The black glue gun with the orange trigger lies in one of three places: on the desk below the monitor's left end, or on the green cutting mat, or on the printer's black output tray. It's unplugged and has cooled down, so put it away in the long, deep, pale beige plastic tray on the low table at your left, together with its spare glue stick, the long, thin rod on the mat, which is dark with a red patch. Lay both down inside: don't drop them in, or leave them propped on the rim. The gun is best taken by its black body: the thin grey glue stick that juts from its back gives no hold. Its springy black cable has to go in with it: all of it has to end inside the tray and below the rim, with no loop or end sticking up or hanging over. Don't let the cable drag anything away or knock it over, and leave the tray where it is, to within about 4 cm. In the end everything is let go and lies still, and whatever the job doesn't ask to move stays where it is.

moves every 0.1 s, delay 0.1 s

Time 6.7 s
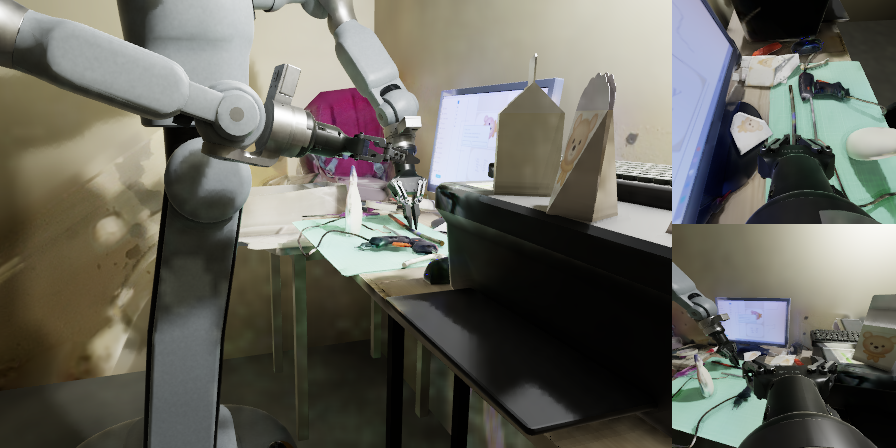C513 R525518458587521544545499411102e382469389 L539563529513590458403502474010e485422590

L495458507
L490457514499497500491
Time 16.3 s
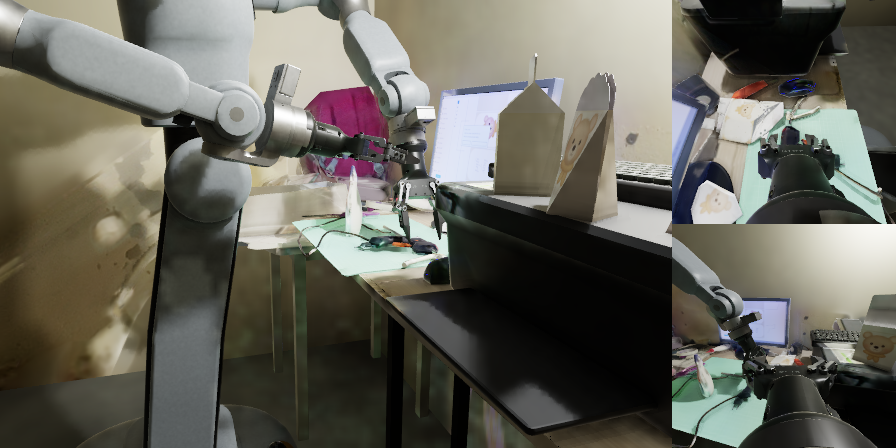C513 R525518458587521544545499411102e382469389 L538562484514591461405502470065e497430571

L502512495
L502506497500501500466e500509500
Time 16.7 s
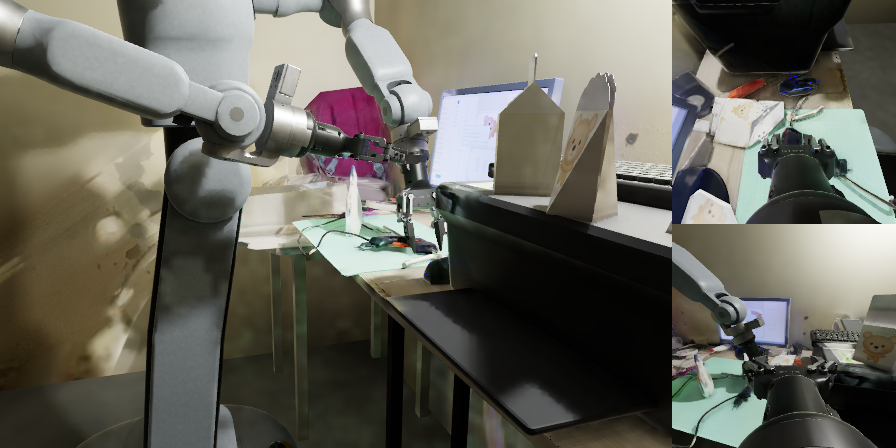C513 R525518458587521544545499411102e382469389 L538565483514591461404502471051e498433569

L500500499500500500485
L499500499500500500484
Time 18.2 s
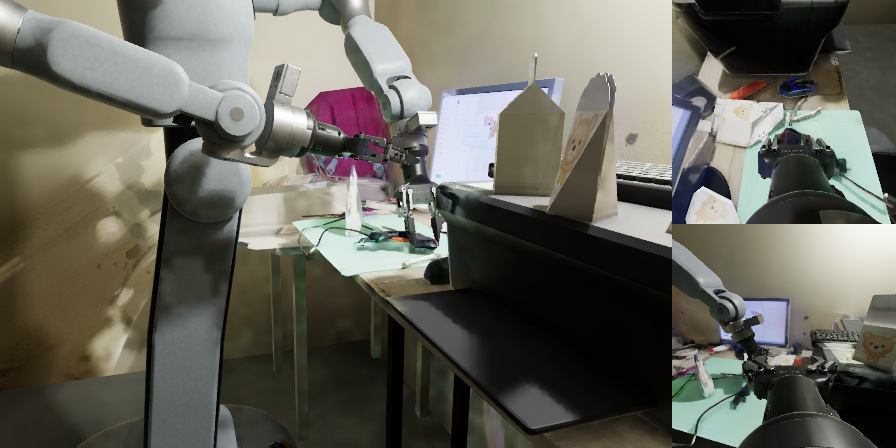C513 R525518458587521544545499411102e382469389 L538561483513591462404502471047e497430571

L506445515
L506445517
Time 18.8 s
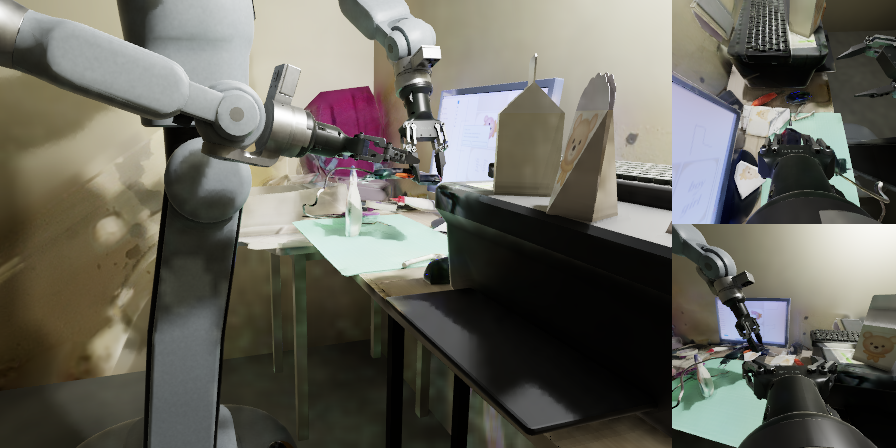C513 R525518458587521544545499411102e382469389 L540529494513591461404501472047e487407582

L508446524500501499490
L508446525e474460505
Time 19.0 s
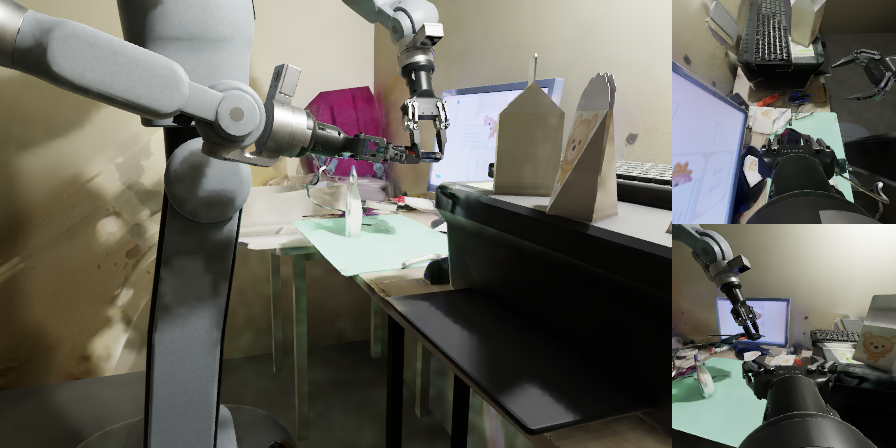C513 R525518458587521544545499411102e382469389 L541519499512591461404501473047e483400584

L506447526500501499490e474460502
L506448528
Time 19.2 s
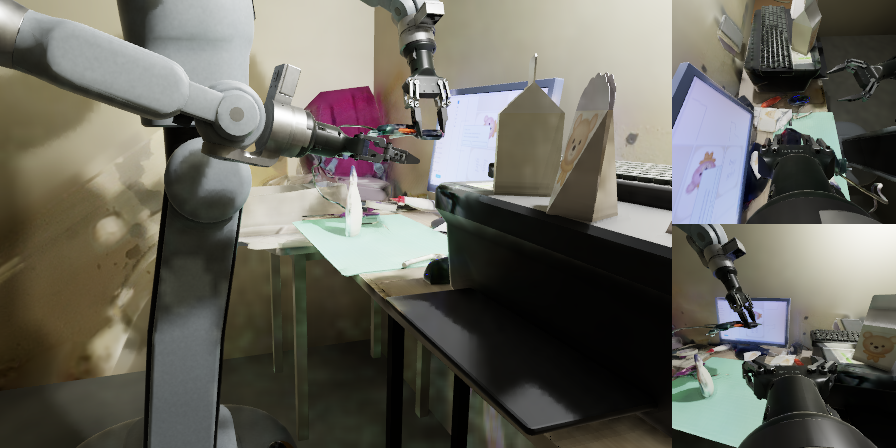C513 R525518458587521544545499411102e382469389 L542508503512591461404501474047e478393585

L504452531
L502454533
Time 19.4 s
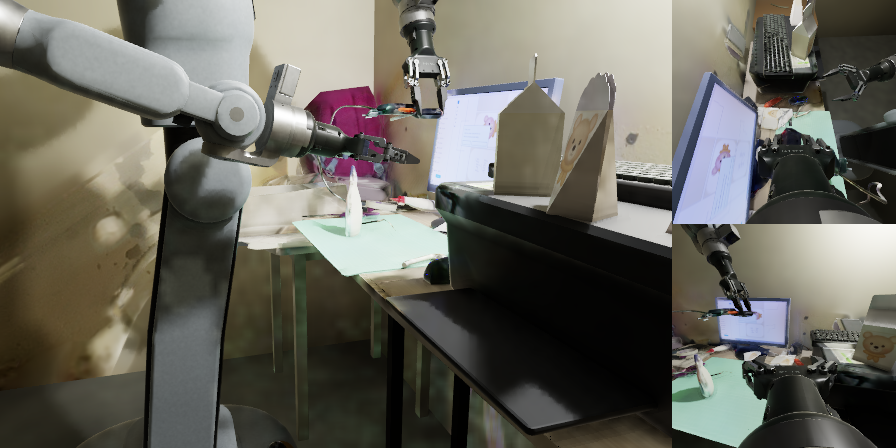C513 R525518458587521544545499411102e382469389 L542498509511591461403501475047e472387587

L495461537500497499490e465475509
L490467539500494499490e461476510
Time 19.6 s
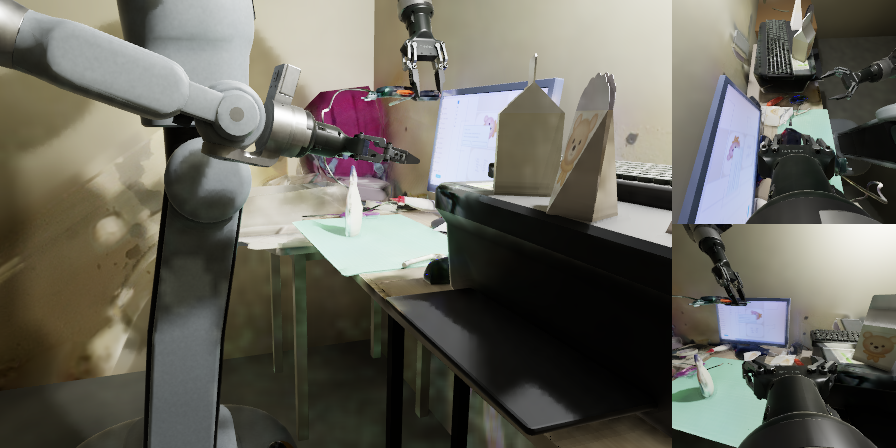C513 R525518458587521544545499411102e382469389 L542487517513591461404502473047e464381589

L480477542500492500490
L475484543500491500490
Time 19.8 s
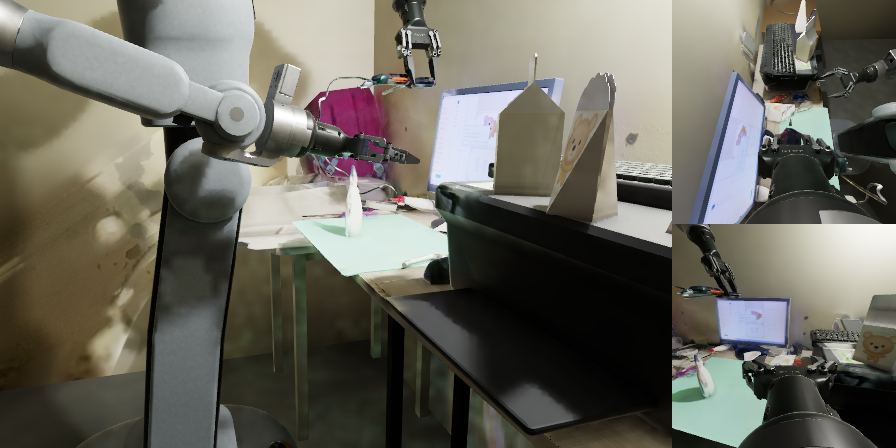C513 R525518458587521544545499411102e382469389 L540483524514591462405502469047e458378592

L479491532500493500490
L486494519500496500490e478488501
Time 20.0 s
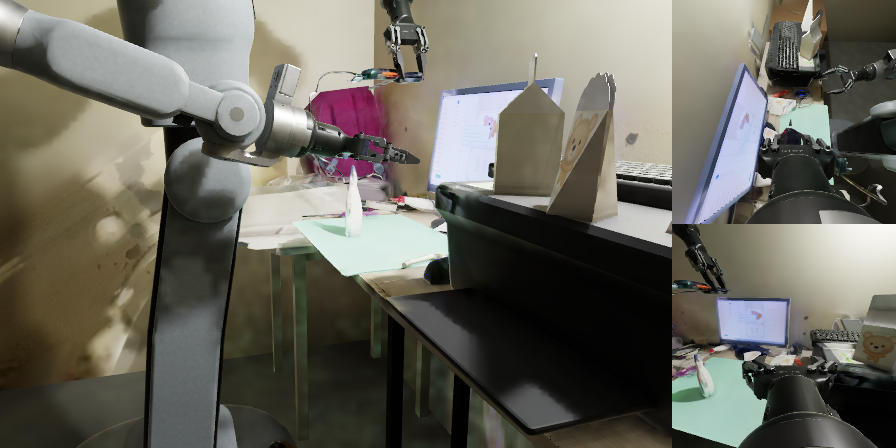C513 R525518458587521544545499411102e382469389 L534480533517591463407502462047e448376596

L494497509e490489494
L499498505
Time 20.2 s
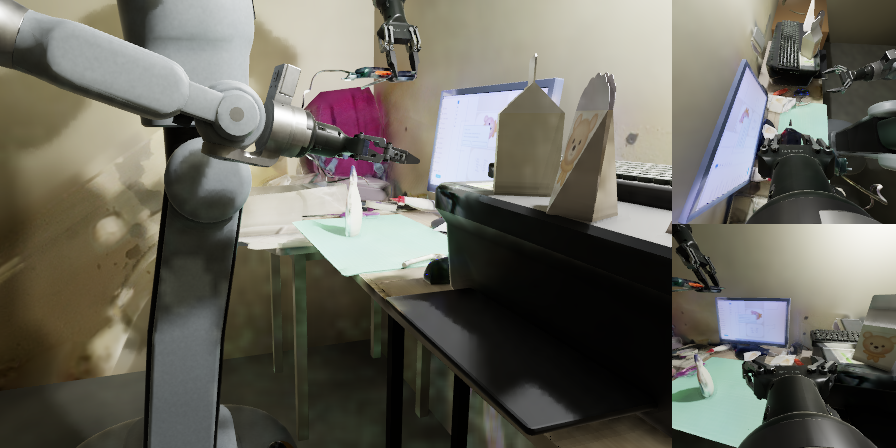C513 R525518458587521544545499411102e382469389 L533479535517591463408502461047e446375596

hold
L501498501
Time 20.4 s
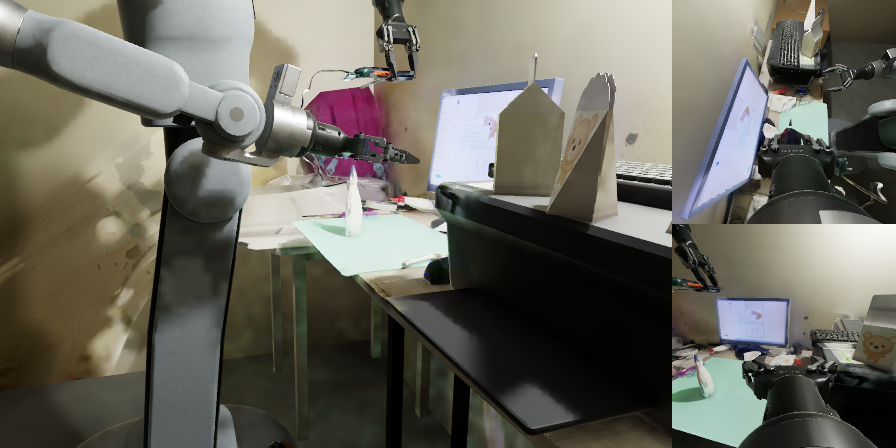C513 R525518458587521544545499411102e382469389 L532480535517591463408502461047e445375596

L501498501
L501498501
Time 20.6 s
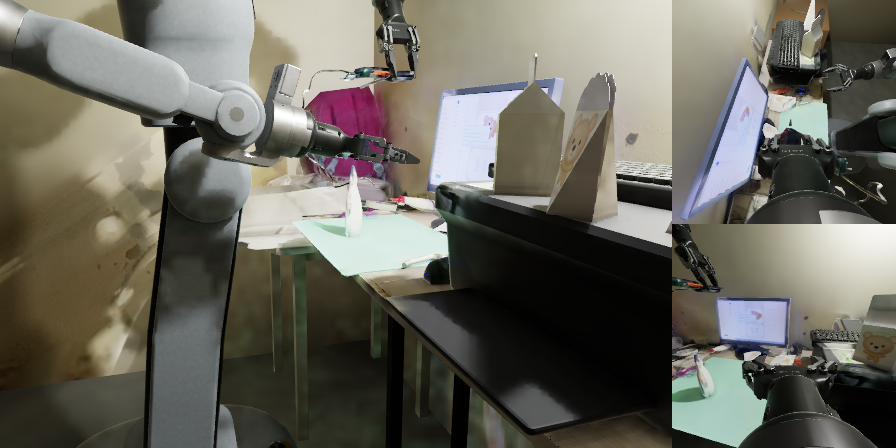C513 R525518458587521544545499411102e382469389 L532480535517591463408502461047e445374596

hold
hold
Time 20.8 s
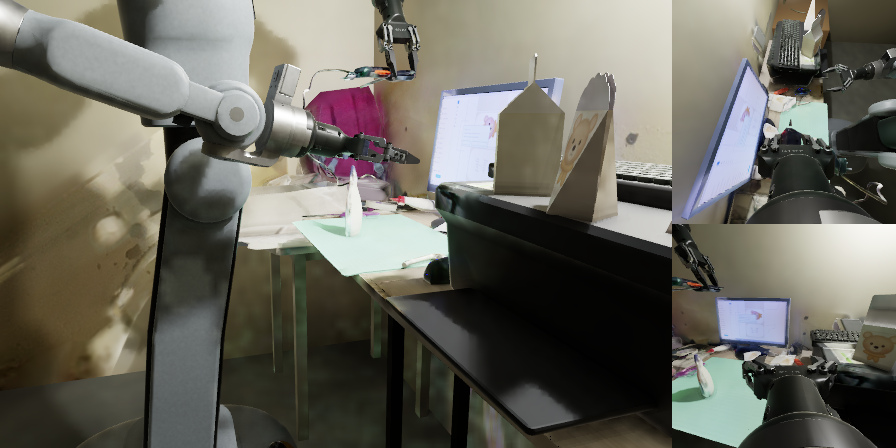C513 R525518458587521544545499411102e382469389 L532479535518591463408502461047e445374596

hold
hold
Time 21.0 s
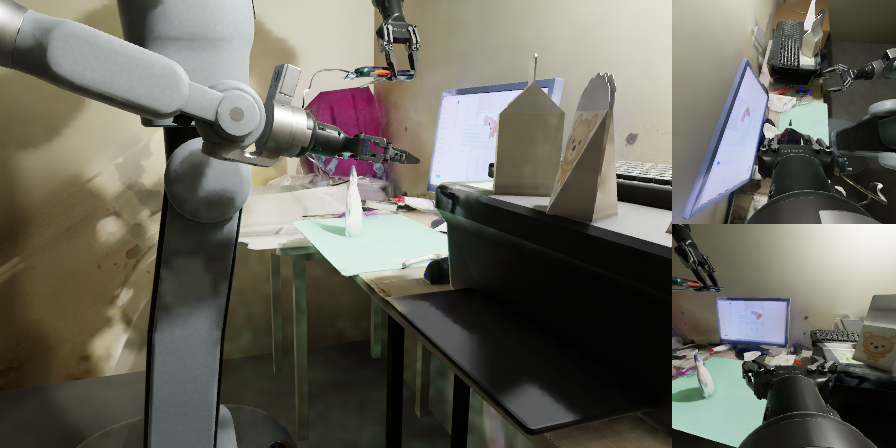C513 R525518458587521544545499411102e382469389 L533479535518591463408502461047e445374596

hold
hold
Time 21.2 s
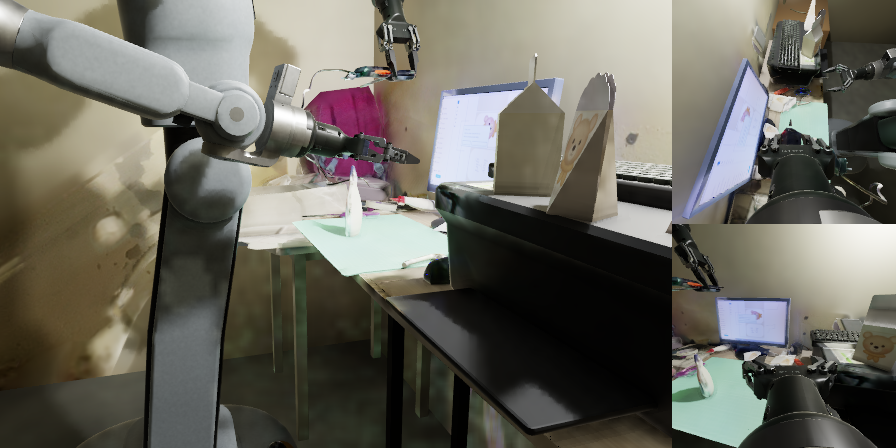C513 R525518458587521544545499411102e382469389 L533479535518591463408502461047e445374596

hold
hold
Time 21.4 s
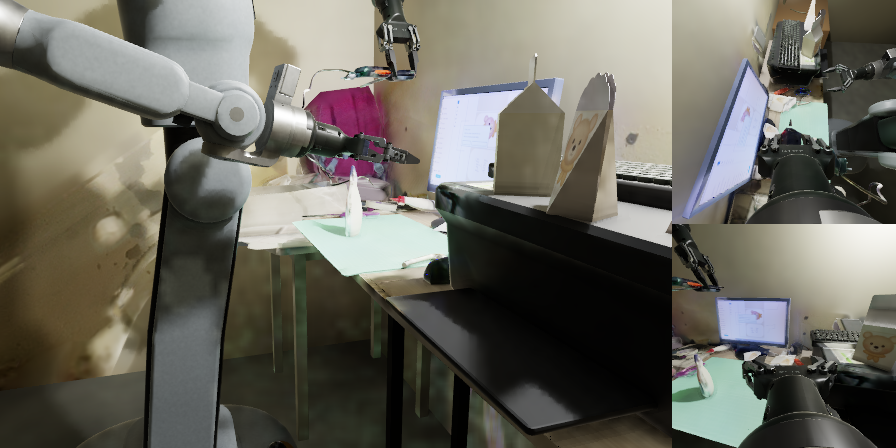C513 R525518458587521544545499411102e382469389 L533479535518591463408502461047e445374596

hold
hold
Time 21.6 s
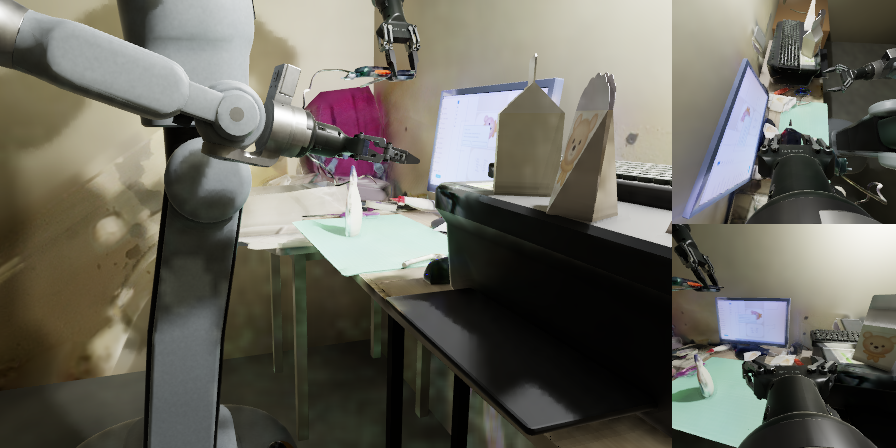C513 R525518458587521544545499411102e382469389 L533479535518591463408502461047e445374596

hold
hold
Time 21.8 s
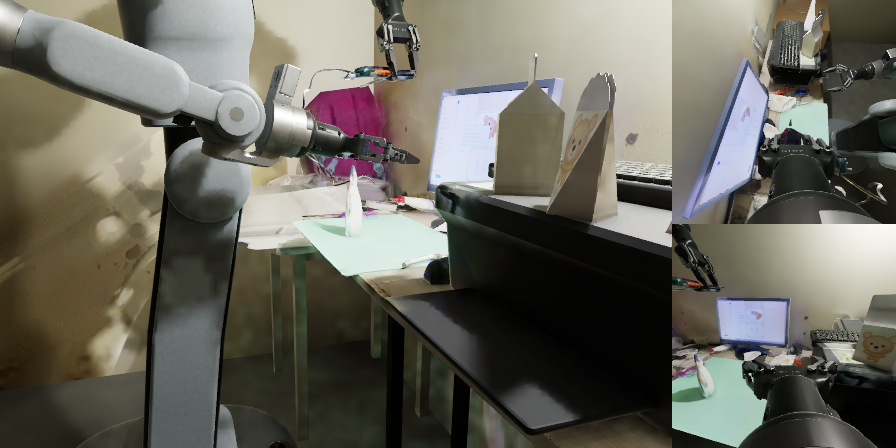C513 R525518458587521544545499411102e382469389 L533479535518591463408502461047e445374596

hold
hold
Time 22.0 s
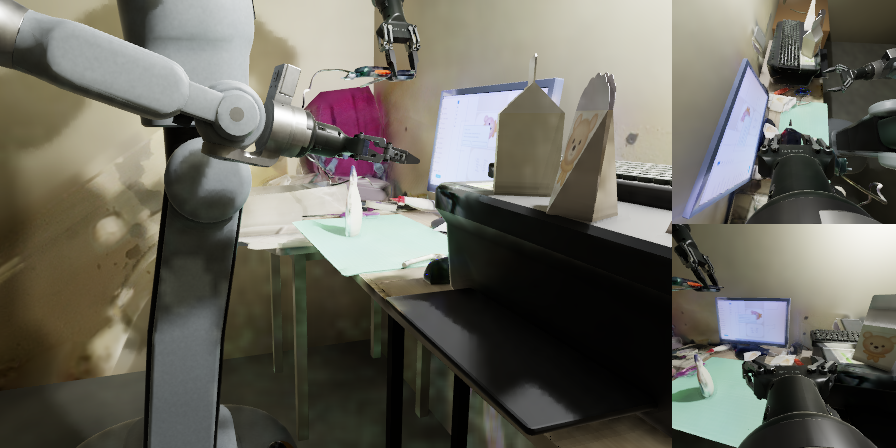C513 R525518458587521544545499411102e382469389 L533479535518591463408502461047e445374596

hold
hold
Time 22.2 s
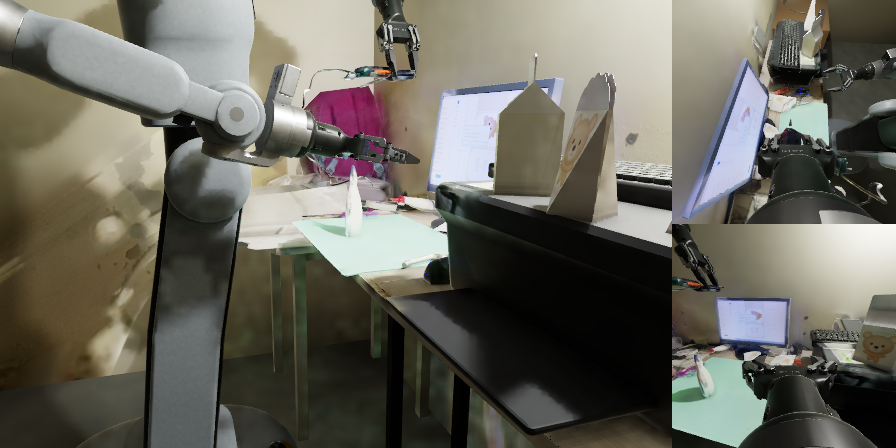C513 R525518458587521544545499411102e382469389 L533479535518591463408502461047e445374596

hold
hold
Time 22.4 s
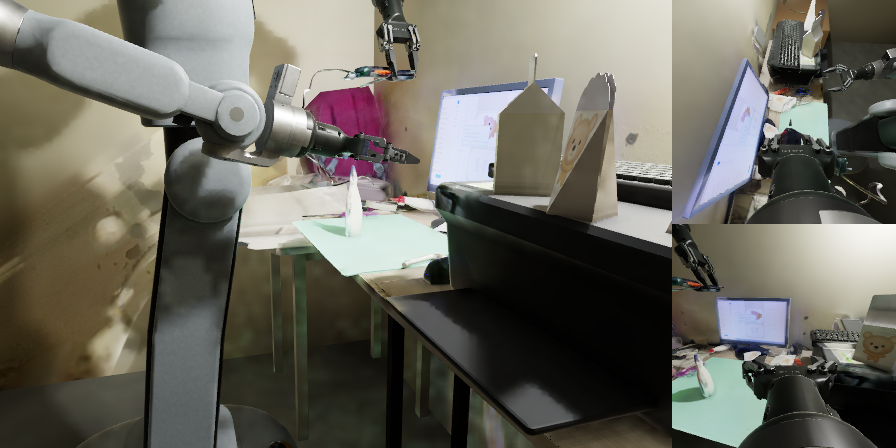C513 R525518458587521544545499411102e382469389 L533479535518591463408502461047e445374596

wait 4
L495500508500499500490
L490500515500497500490
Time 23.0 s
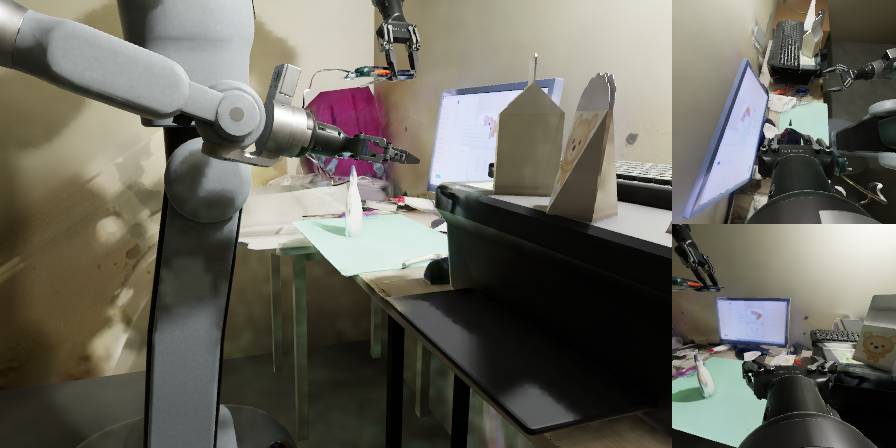C513 R525518458587521544545499411102e382469389 L532479536518591463408502461047e444374596

L479500532500494500490
L470500545500492500490e455499513
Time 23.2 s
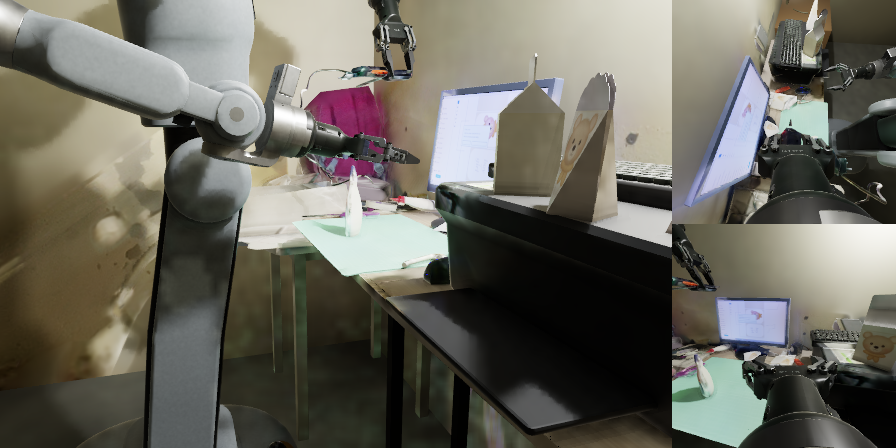C513 R525518458587521544545499411102e382469389 L530479540519591464409502458047e439375598

L464501552500491501490e447501513
L462501553500491501490
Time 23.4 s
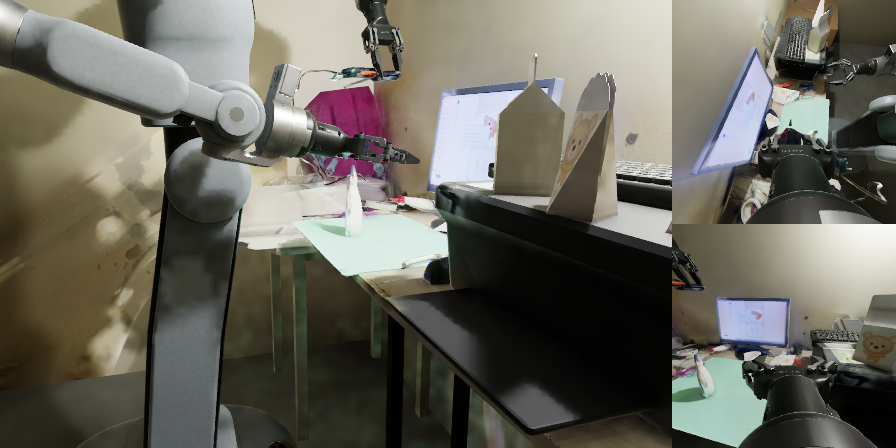C513 R525518458587521544545499411102e382469389 L522478554522591465413503451047e427376603

L462501554499490501490
L463501554499490500490
